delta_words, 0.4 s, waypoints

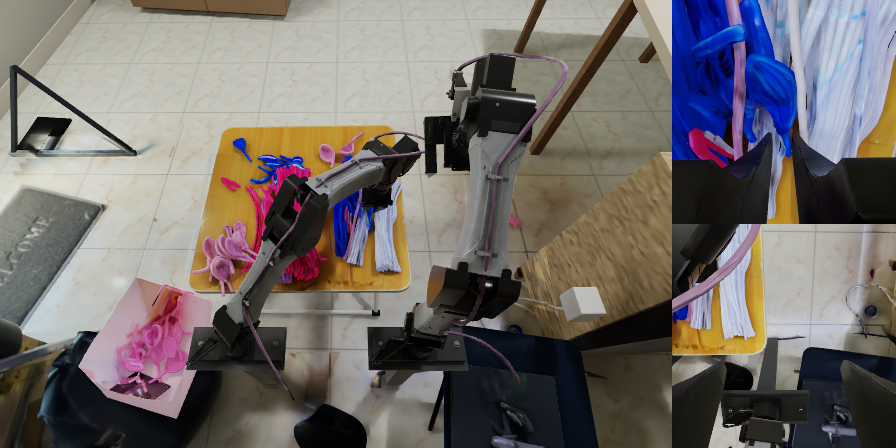R 218 589 460, 0 87 49, 100 -1 0, 87. L 77 863 547, -9 94 33, 99 11 -5, 14. Camera 914, -2 87 50, 100 2 0

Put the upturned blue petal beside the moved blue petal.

R right 0 tipaway 0 L left 1 down 5 near 1 tipnear 1 close 1
